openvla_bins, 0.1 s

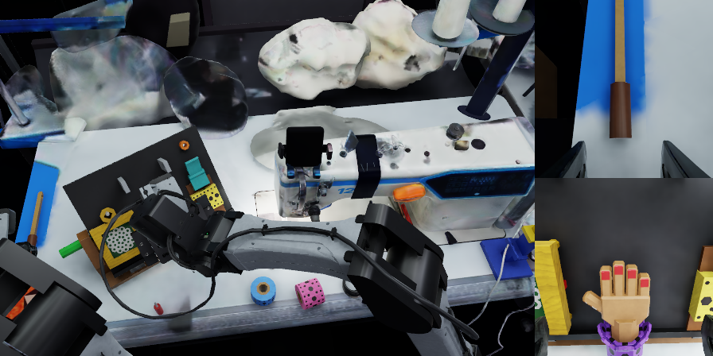R -181 82 809, -41 -13 90, 83 -45 32, 96. L -479 146 841, -11 -12 99, 99 -12 9, 45. Camera 820, 0 -58 -81

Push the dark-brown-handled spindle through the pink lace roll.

128 128 128 128 128 128 251 128 128 128 128 128 128 115
